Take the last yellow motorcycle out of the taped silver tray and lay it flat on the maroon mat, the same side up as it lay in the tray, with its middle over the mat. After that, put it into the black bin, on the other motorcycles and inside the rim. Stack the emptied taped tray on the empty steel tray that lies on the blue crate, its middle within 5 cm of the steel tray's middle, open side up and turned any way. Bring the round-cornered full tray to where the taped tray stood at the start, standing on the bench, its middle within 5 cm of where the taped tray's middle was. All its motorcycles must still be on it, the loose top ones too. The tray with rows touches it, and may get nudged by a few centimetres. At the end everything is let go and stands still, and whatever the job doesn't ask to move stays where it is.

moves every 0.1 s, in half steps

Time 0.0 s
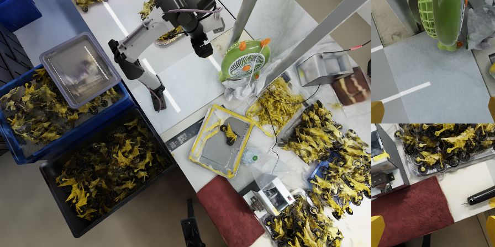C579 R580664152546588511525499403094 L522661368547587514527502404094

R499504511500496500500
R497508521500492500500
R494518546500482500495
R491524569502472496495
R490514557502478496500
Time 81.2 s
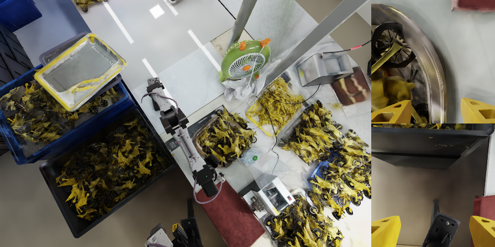C579 R482679179475591532578500562063 L533730243538589524436544437043

L488408474494502499500
L489414472492504498500
L490430471491504496500
L490462480494504499500
L494486486
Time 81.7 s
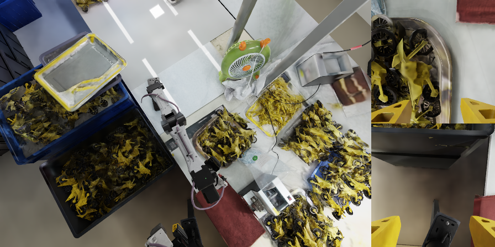C579 R482679179475591532578500562063 L532716240539589521436543436043

L494496490
L495494493
L495492493
L495490493
L495492493
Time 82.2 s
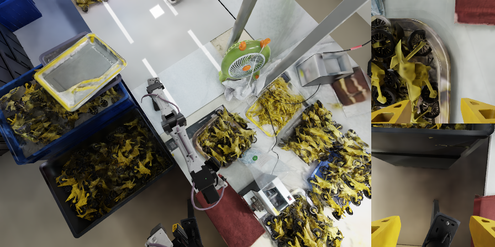C579 R482679179475591532578500562063 L532716239539590521436543436043

L494492495
L495496496
hold
hold
hold
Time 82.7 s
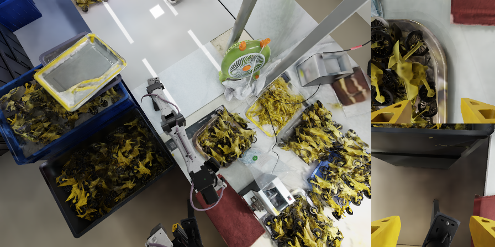C579 R482679179475591532578500562063 L531716239539590520435542436043

hold
hold
hold
hold
hold
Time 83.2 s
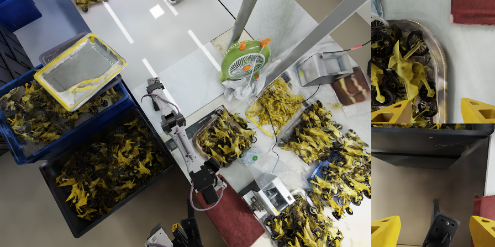C579 R482679179475591532578500562063 L531716239539590520435542437043

hold
hold
hold
hold
hold
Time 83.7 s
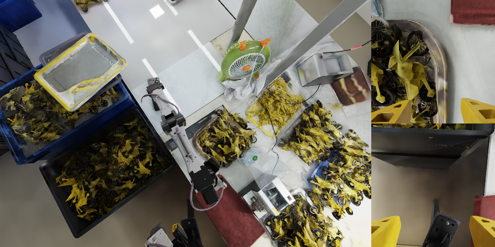C579 R482679179475591532578500562063 L531716239539590520435542437043

done
